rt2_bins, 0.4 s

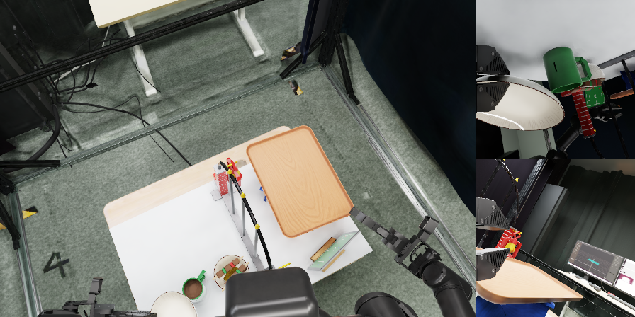R 357 -346 180, 67 73 13, 41 -22 -89, 25. L 128 324 63, -13 -96 -24, -31 -19 93, 10. Camera 17 39 1359, 44 -3 -90, -11 -99 -2

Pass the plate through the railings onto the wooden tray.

0 125 170 149 94 85 149 198 149 106 148 99 81 150 255
